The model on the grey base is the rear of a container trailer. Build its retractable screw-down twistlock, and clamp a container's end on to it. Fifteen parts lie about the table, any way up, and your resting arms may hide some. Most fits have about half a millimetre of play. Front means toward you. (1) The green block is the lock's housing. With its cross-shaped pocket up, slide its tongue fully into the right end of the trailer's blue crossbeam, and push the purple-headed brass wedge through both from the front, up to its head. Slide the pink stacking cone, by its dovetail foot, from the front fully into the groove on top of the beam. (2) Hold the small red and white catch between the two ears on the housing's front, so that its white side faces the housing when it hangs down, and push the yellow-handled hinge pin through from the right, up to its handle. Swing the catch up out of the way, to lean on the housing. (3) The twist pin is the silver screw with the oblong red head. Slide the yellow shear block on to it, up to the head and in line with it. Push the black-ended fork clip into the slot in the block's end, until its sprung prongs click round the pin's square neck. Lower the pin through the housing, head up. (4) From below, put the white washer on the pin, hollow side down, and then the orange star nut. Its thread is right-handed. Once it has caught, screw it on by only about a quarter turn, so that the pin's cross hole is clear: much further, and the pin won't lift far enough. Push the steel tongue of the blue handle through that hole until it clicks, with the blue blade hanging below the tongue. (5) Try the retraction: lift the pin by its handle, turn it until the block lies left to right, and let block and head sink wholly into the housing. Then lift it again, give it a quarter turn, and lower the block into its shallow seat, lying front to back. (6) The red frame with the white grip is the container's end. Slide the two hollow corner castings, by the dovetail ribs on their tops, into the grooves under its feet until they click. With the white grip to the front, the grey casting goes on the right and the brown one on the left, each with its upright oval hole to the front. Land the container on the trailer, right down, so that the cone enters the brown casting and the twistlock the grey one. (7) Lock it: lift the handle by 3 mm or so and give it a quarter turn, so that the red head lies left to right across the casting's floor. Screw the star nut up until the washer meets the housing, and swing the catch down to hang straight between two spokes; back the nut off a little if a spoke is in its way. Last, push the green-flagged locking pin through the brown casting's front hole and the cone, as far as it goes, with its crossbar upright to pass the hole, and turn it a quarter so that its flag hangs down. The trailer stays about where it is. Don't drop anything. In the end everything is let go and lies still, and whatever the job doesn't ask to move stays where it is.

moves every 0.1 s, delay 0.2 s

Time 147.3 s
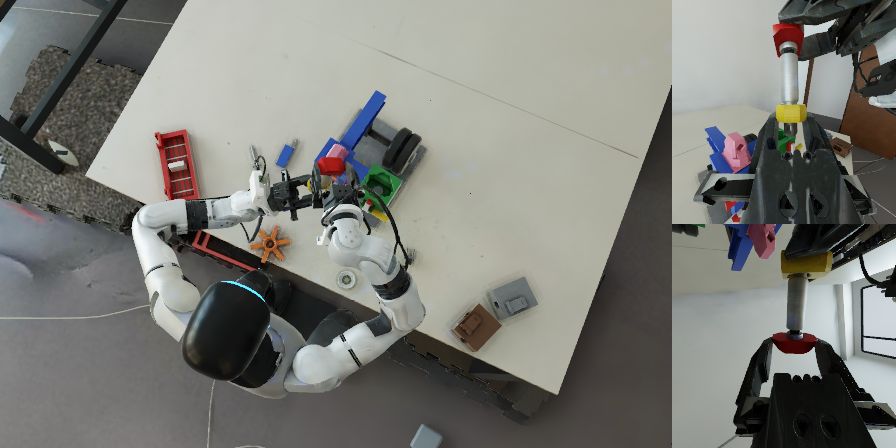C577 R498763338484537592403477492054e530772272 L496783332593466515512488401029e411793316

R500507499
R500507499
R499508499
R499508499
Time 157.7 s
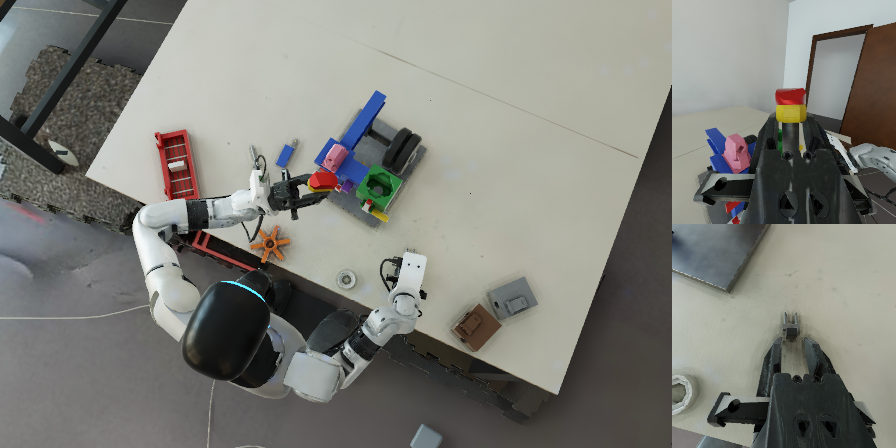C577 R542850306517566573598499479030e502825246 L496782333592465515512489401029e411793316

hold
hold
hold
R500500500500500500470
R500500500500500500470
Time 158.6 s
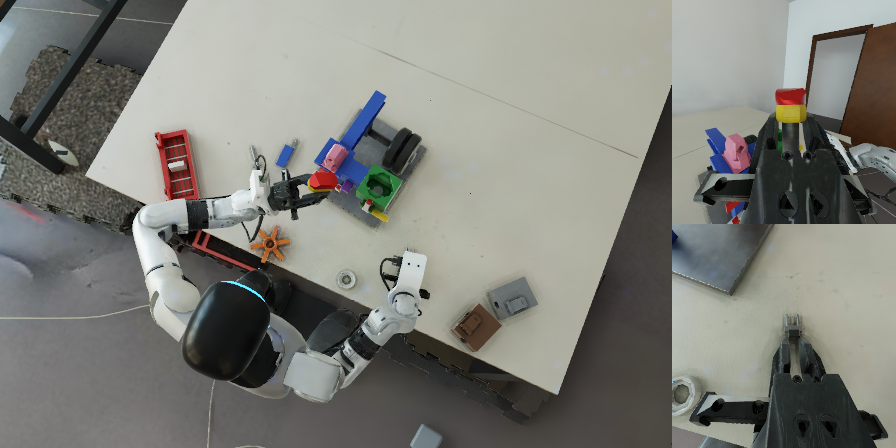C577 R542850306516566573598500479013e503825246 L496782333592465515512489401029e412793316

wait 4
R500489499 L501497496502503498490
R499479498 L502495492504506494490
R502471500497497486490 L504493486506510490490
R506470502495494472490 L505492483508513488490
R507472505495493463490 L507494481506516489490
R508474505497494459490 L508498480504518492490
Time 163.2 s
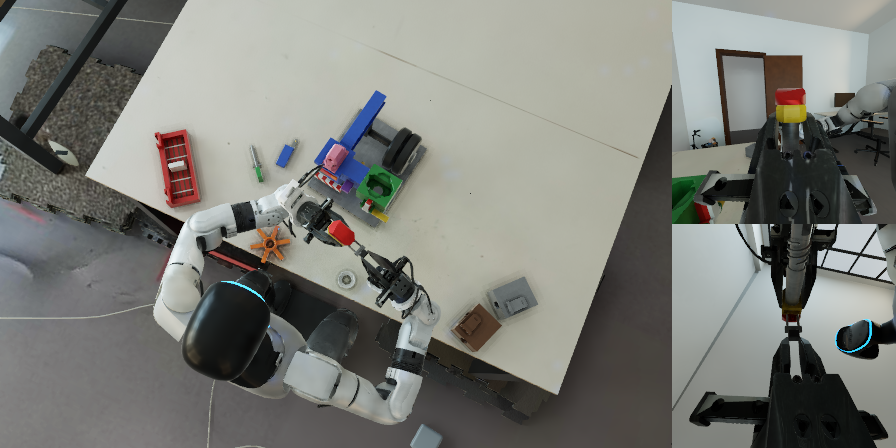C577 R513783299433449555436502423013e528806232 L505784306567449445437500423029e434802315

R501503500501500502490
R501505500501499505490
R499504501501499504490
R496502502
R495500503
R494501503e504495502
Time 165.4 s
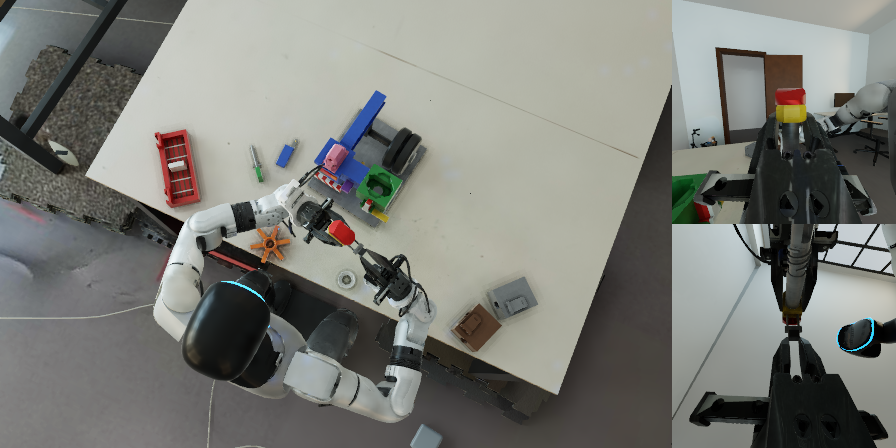C577 R513784300435446553437499423013e528806233 L505784306567450445436499423029e434802315

hold
hold
hold
hold
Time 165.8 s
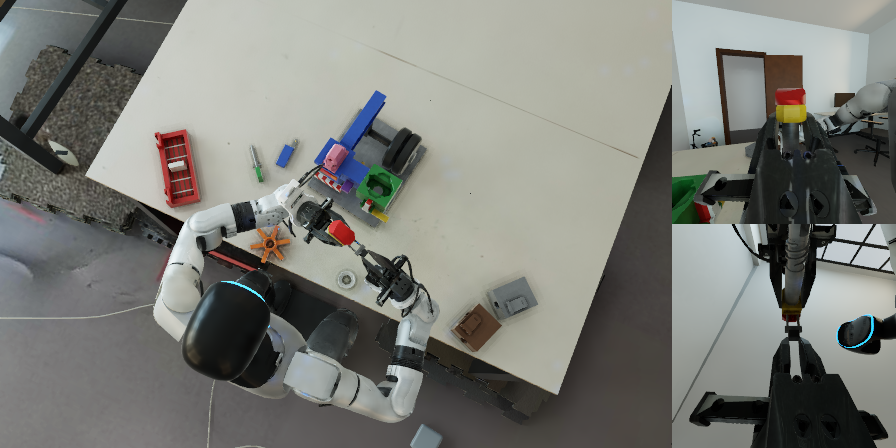C577 R513783299435445552438499422013e529805233 L505784306567450445437500423029e434802315

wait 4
R499500501
R497500502
R496500503
R494500503
R494500503
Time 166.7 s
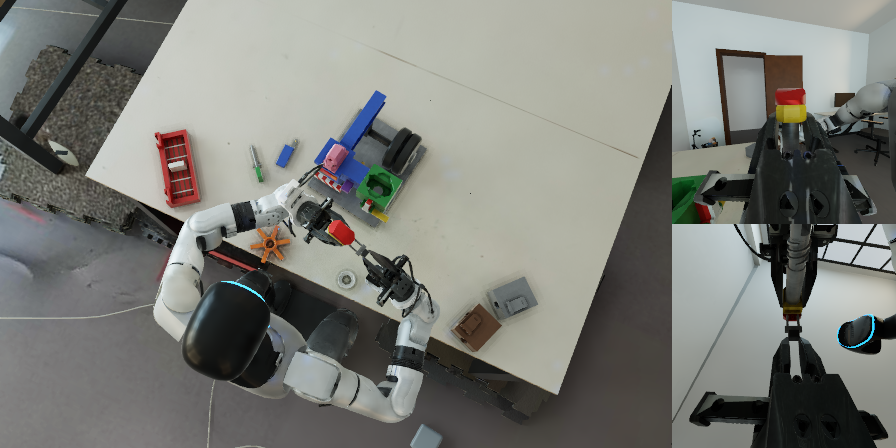C577 R514783300435445553437499422013e529805233 L505784306567450445437500423029e434802315

R494500503
R494500504
R493500504
R495500502
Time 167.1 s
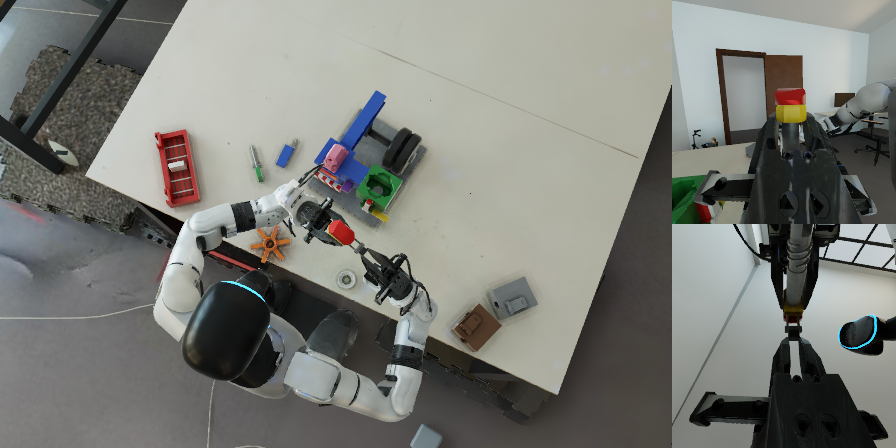C577 R513783300436445553437498422013e529805233 L505784306567450445437500423029e434802315

R496501501e502497500
R497500501
R497500501
hold
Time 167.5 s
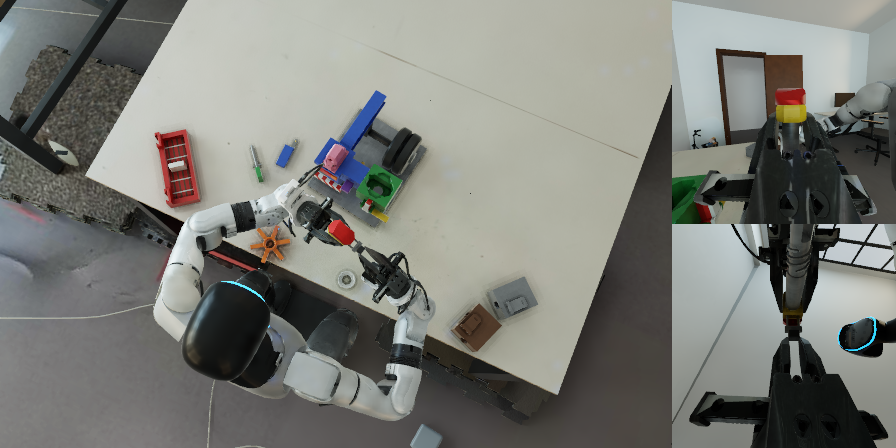C577 R512783301435446553437500422013e529805234 L505784306567450445437500422029e434802315

hold
hold
R497500502
R495500503
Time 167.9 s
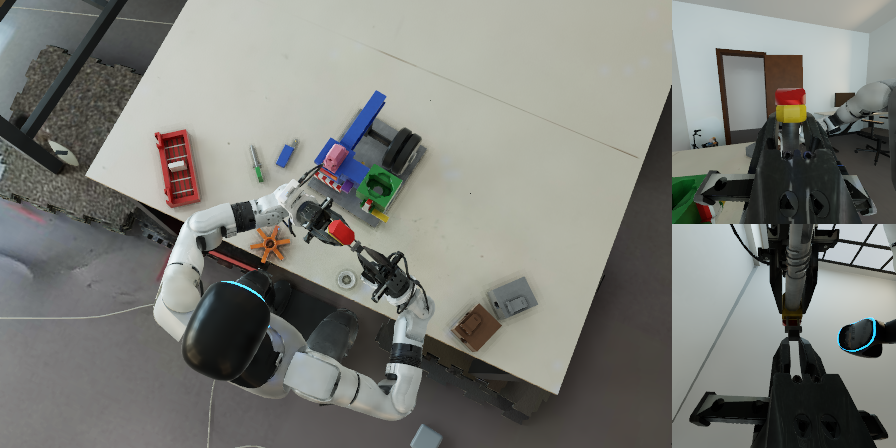C577 R511783301435445553438499422013e529805234 L505784306567450445437500422029e434802315

R494501504
R493501504
R493500505
R494500504
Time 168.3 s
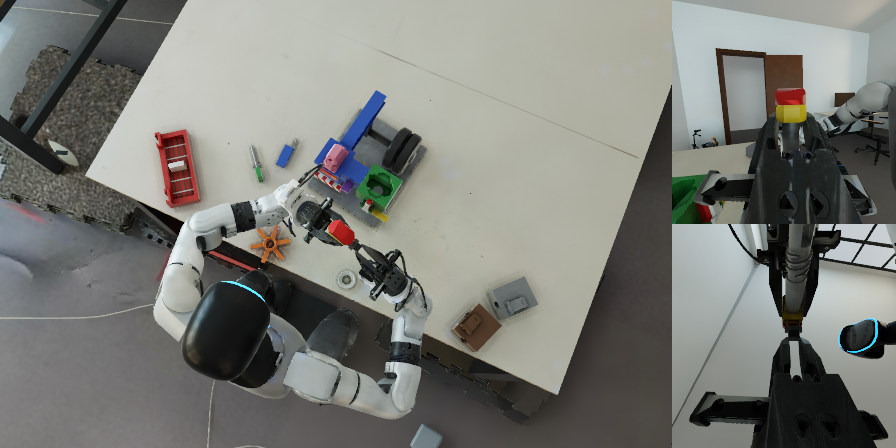C577 R510783302435445553438498422013e529805234 L505784306567450445437500422029e434802315

R494500504
R494501504e503496503
R493501504e504495503
R495501503
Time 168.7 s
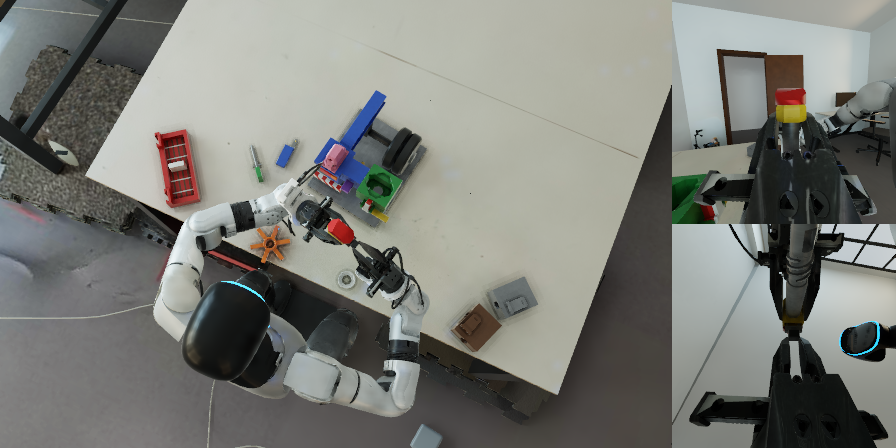C577 R508783304435445553437499422013e529806236 L505784307567450445437501422029e433802315

R496502502
R497502501
R496502501 L501500497
R495502501 L501501494501502500490
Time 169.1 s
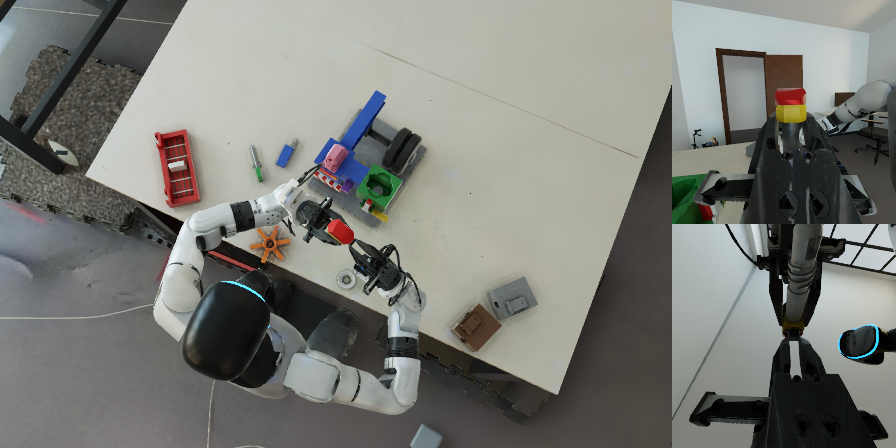C577 R507783305435445553437500422013e530805237 L505784307567450445437500422029e433802315

R494502501498498500490 L502501491501503500490
R493503501498497499490e503495502 L502502489501504501490
R493504501498497499490e503495502 L503502490500504501490
R500500500500500500490 L500500500500500500490
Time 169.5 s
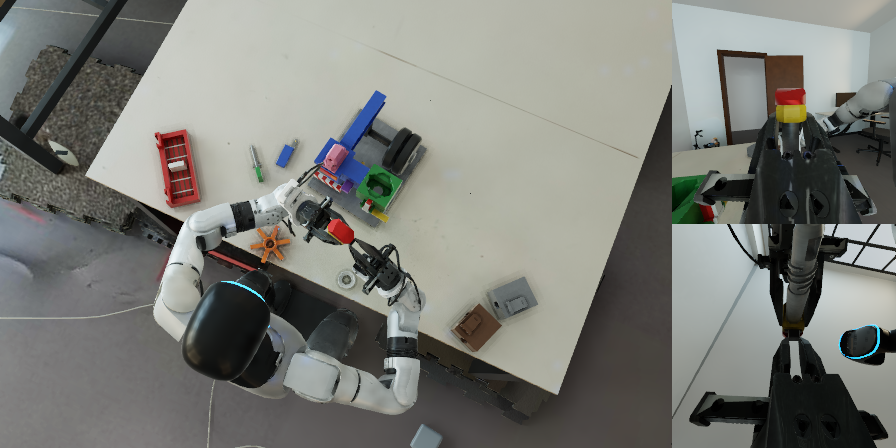C577 R507782305436445553436500423013e530805237 L505784307567449446438501422029e434802315

R500500500 L500500500
hold
hold
hold
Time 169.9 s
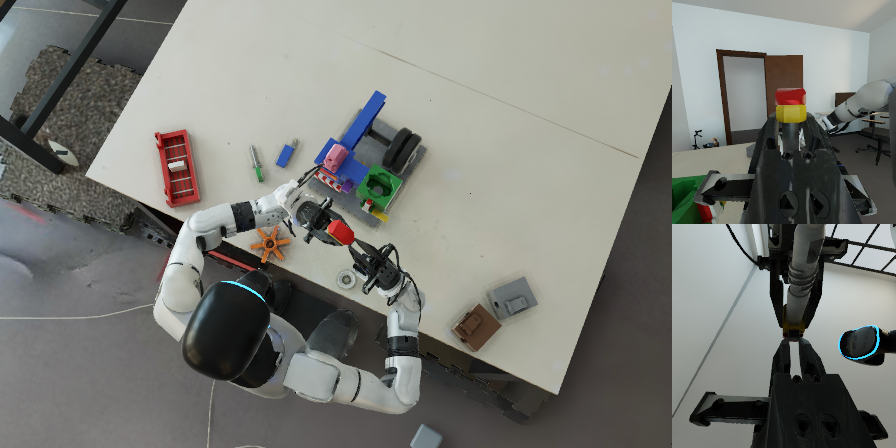C577 R507782305436444553436500423013e531804237 L505784307567449446437501422029e434802315

R498501500
R498501500499499499514
R499501500499499499509
R499501500500499499506
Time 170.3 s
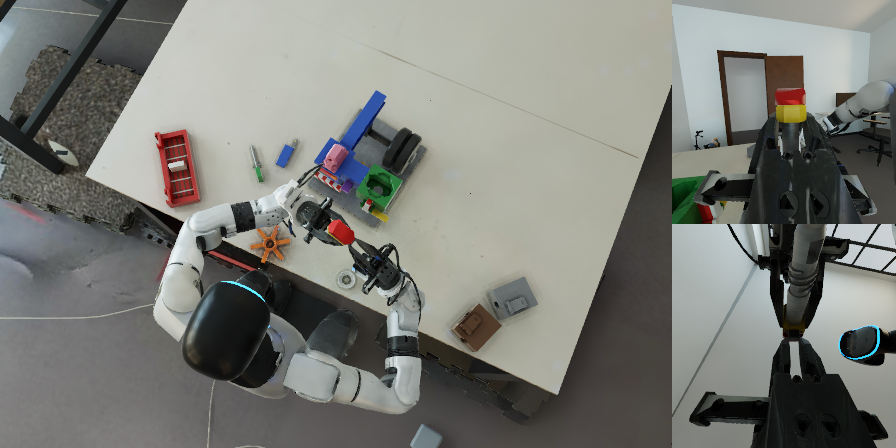C577 R507782305436444553436500423014e531804237 L505784306567449446438501422029e434802315

L499501502
R506505496 L499501502
R512509491 L500501502
R517512488
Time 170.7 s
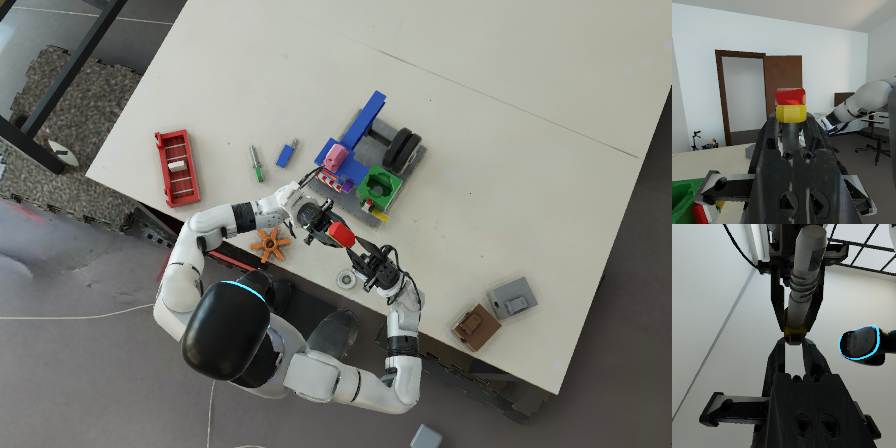C577 R507783305434446552438500422022e531804237 L505784306566449445437501423029e434802314

R519511487
R514506492
R508502496
R504499499
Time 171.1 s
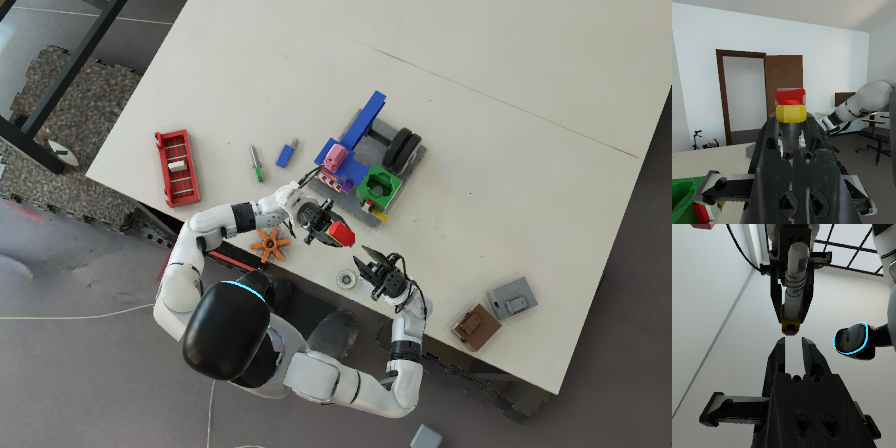C577 R511787301434446552438501422022e530804235 L505784306567450445437501422029e434802314

R503499500
R503499500
R503499500
R502499500
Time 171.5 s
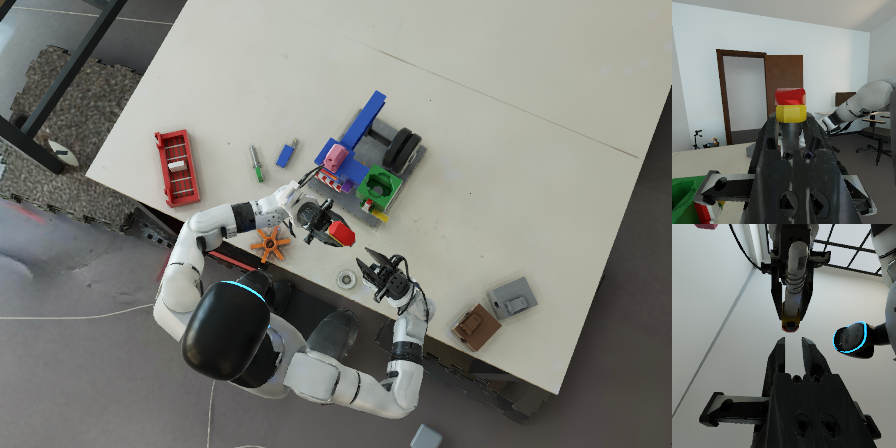C577 R512788301434446552438501422022e530804235 L505784306567450445437501422029e434802314

hold
hold
hold
R508496506497504508522
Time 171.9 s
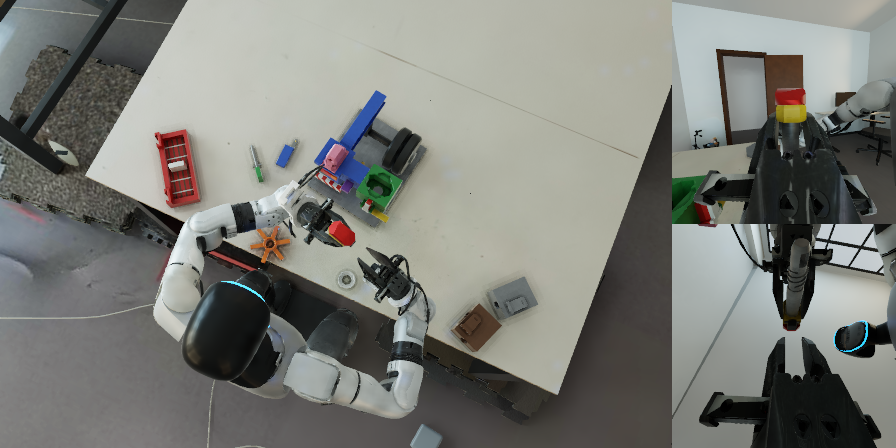C577 R512787301434445552437501422022e530804235 L505784306567450445437501422029e434802314

R516493512494507516522
R528488518491511527512
R535485522489513534500
R540484524489513538500
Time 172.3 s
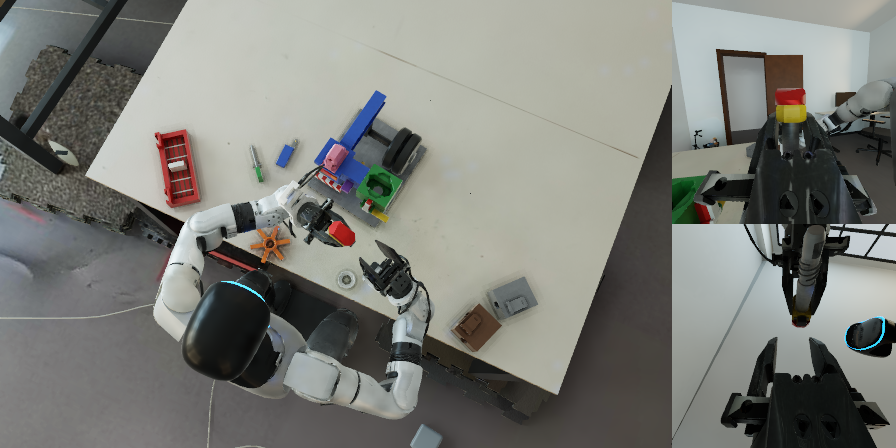C577 R516786303445440558433490426043e530804234 L505784306567450445437501422029e434802314

R541485524489512539500
R541486523488509540500
R540485523489508540500
R536486522488505540500
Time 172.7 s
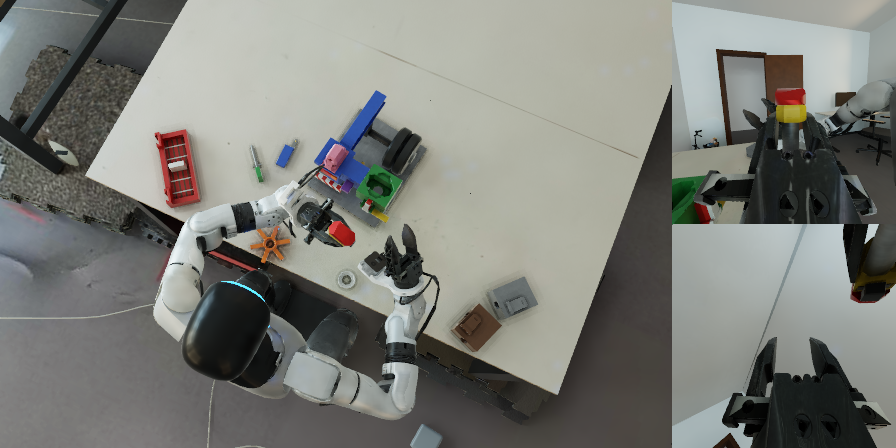C577 R531781312486434574436450443043e529806234 L505784306567450445437501422029e434802314

R534488520487503540500
R526489518487499539500
R520489516487497539500
R509491513487492538500
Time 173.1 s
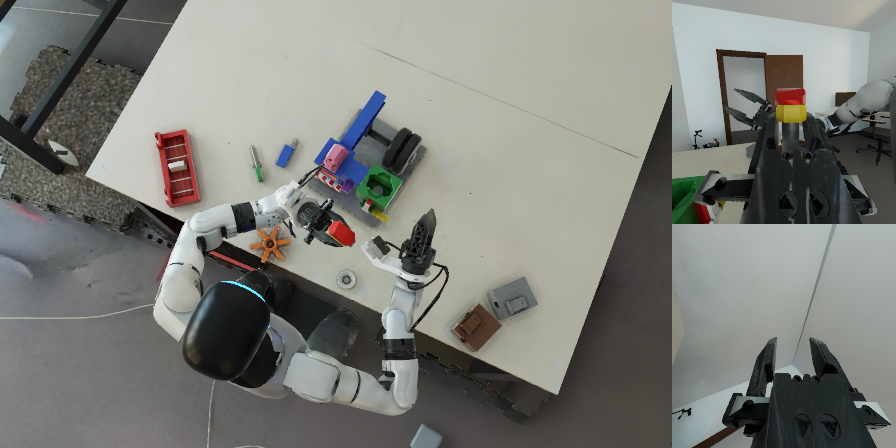C577 R545777319522449583466416457043e530805237 L505784306567450445437501422029e434802314

R500493510487489538500
R490494507486485536500
R483494504485483535500
R475496499484480533500
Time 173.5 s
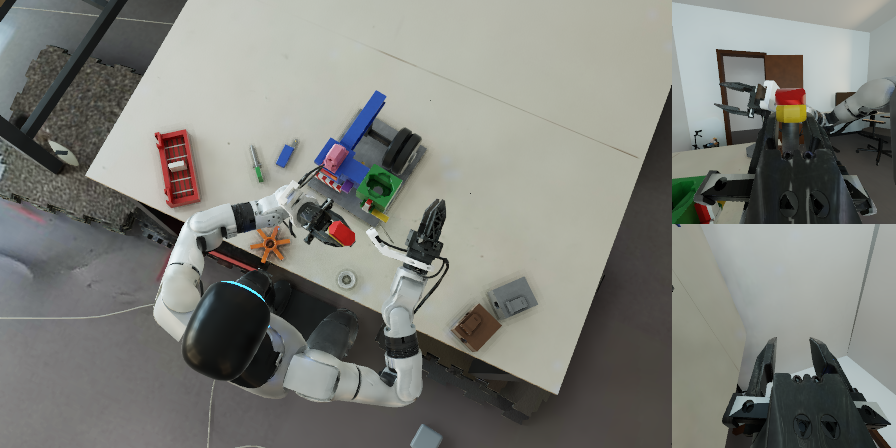C577 R548775324533477592513405472043e532802240 L505784306567450445437501422029e434802314

R470497496483478532500
R466499491483477530500
R465499487483476530500
R463501483482475529500
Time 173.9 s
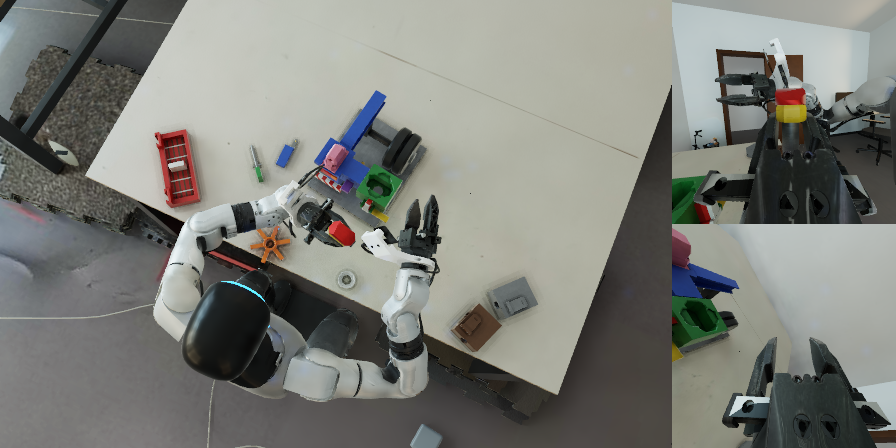C577 R538774324509509599558419502043e535797244 L505784306567450445437501422029e434802314

R463500480483474529500
R463501477483474529500
R463501475483474529500
R463502474482473528500
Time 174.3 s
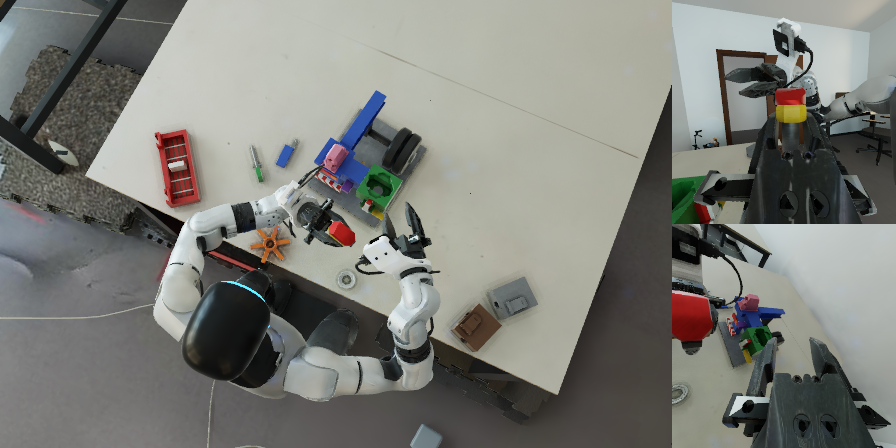C577 R524774317471526592576448538043e536793247 L505784306567450445437501422029e434802314

R462503473482472527500
R467505475483475524500
R470506477484478520500
R482504487490487512500
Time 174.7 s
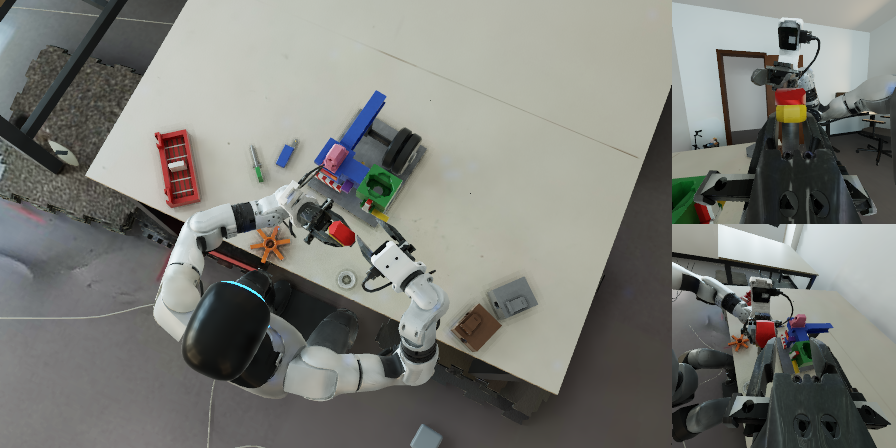C577 R512774309439528574572480567043e536792248 L505784306567450445437501422029e434802314

R492502495495494505500
R498501499
hold
hold
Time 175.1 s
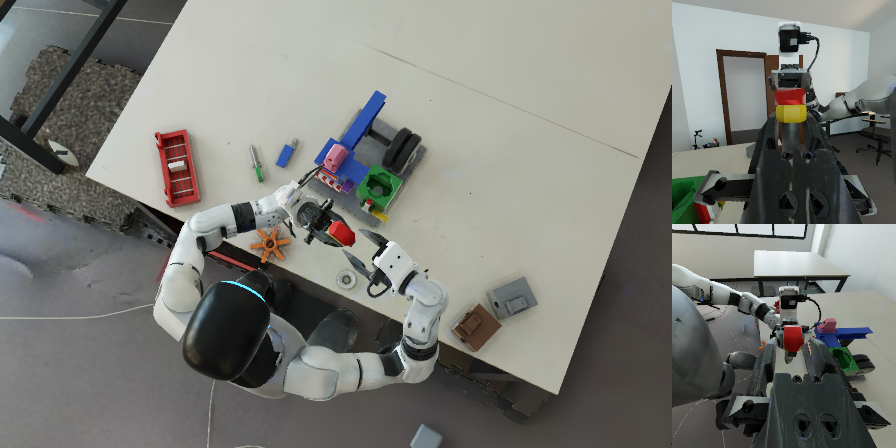C577 R506775304425525561563497578044e536793249 L505784306567450445437501422029e434802314

hold
R496503505500500501500
R492505508
R488506510500500501500
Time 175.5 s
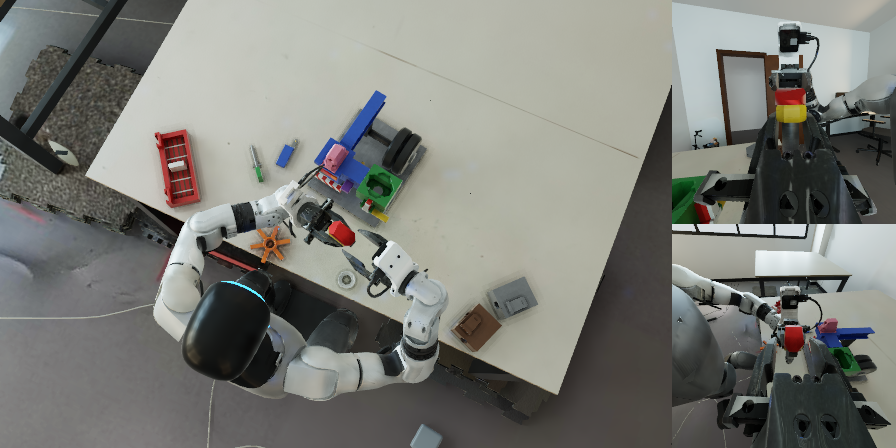C577 R506775304425525561562498578044e536793250 L505784306567450445437501422029e434802314

R487507510500499501500
R486507511
R486506511
R486505511
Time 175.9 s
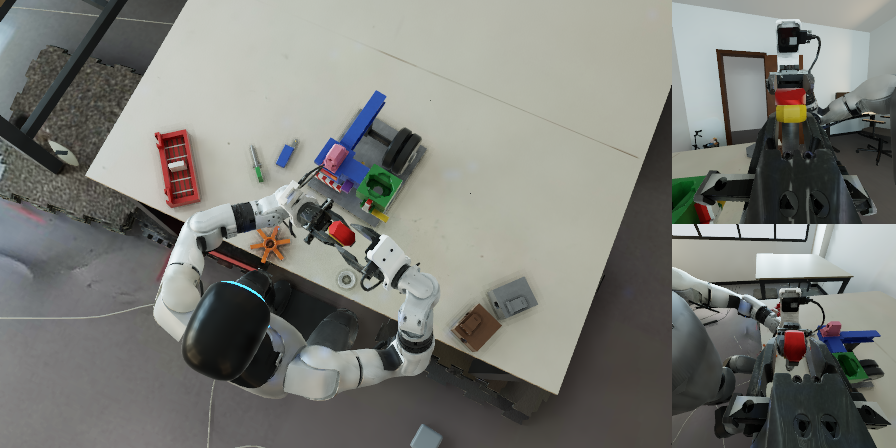C577 R502777308424523560562499579044e535795253 L505784306567450445437501422029e434802314

R486506511
R488505509
R491504507
R496502504
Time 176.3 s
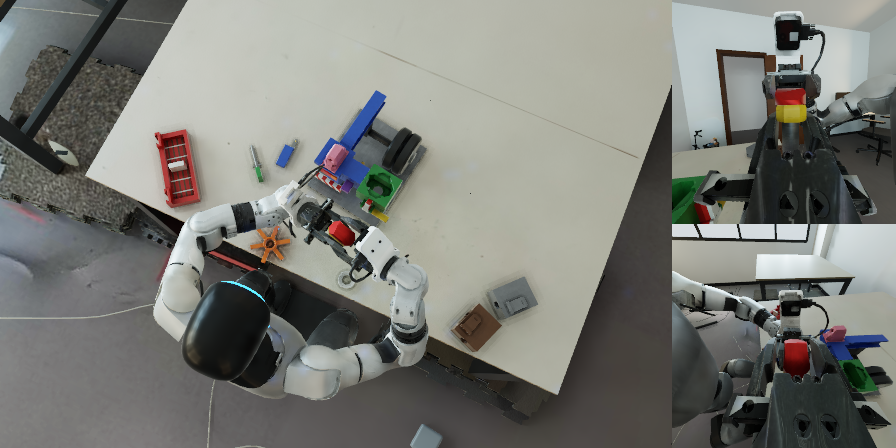C577 R497779311423523560561499579044e533797257 L505784306567450445437501422029e434802314

R498501502e501498498
hold
hold
hold
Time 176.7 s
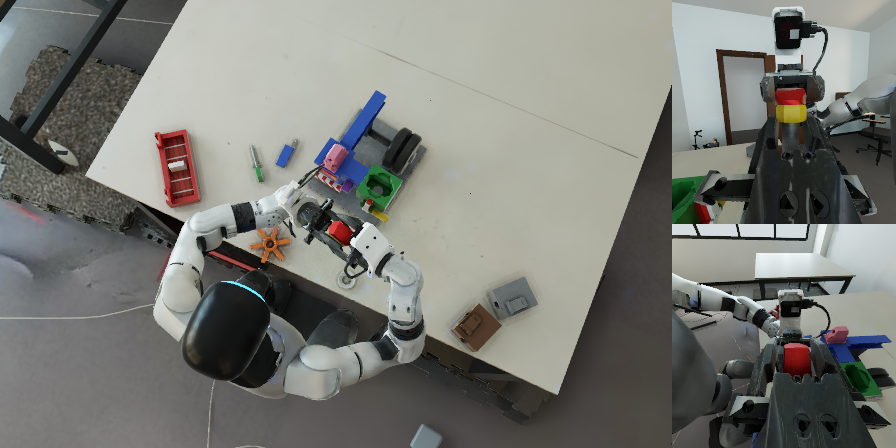C577 R496780313424524560562499579044e533797258 L505784306567450445437501422029e434802314

hold
R500500500500501500460
R500500500500501500460
R499500499499500500470
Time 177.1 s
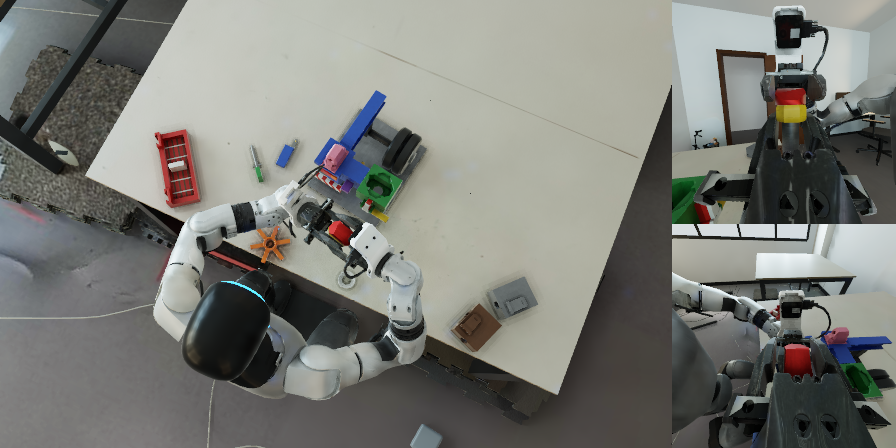C577 R496779313424524561562498578029e533797258 L505784306567450445437501422029e434802314

R499500499499499500471
R500500500499499500471
R499500500
R500500500
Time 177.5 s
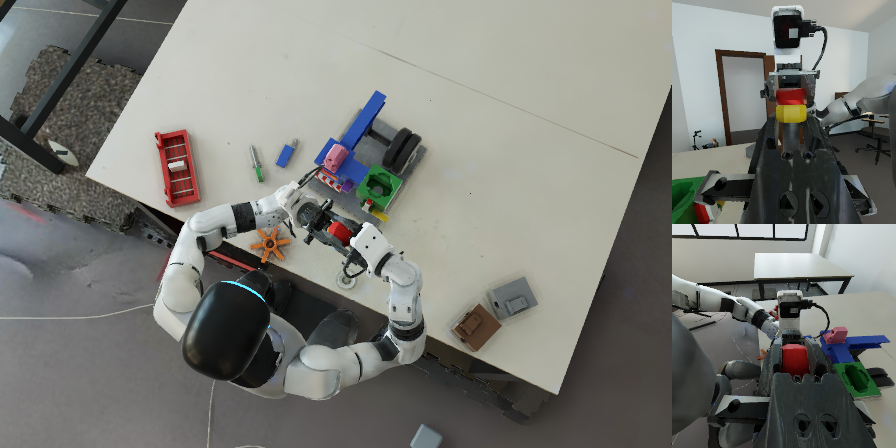C577 R496779313424524561562499578029e533797258 L505784306566450445437502422029e434802314

hold
hold
L500500500500501500514
L499501499500501500511
L499501499500501500509
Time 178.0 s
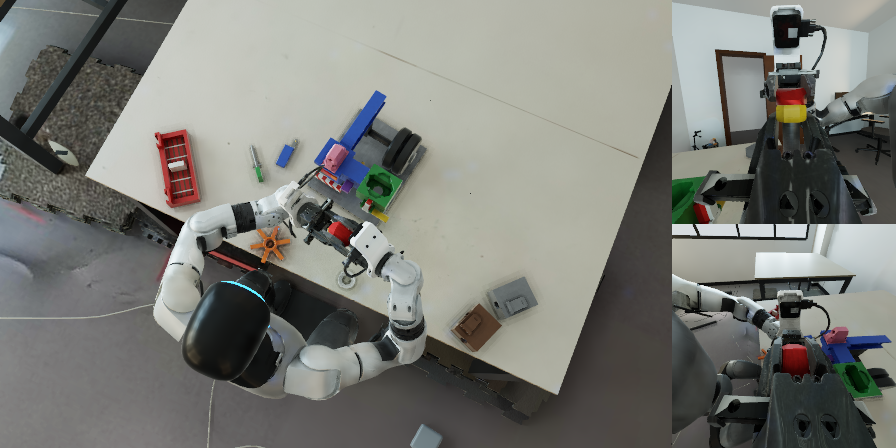C577 R496779313424524560562499579029e533796258 L505784306566449445437502423030e434802314

R501498501 L499501498
R501498501 L493505503
R501498501 L488510508
L484513513
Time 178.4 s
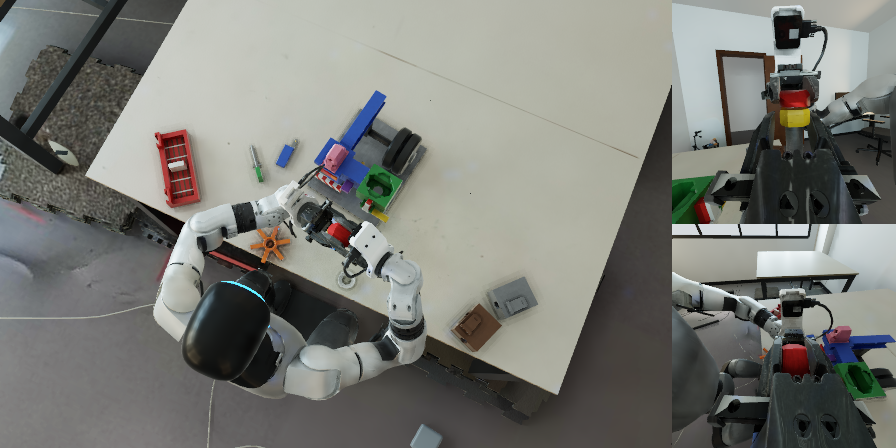C577 R496780313423525559561500579029e533796258 L505784306566449445437502422039e434802314

L483514515
L488510510
L494506504
L498503501
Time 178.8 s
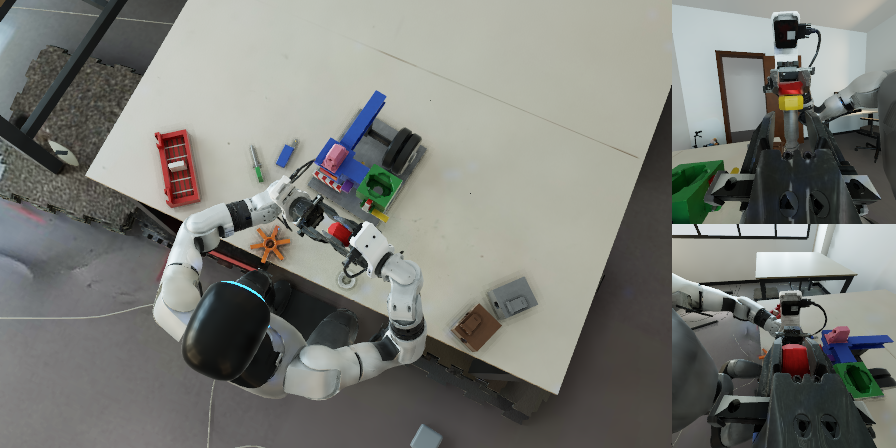C577 R496780313424525560562500579029e533796258 L500787310566449445437502423039e432803314

L498503500
L498503500
L499503500
L499502499
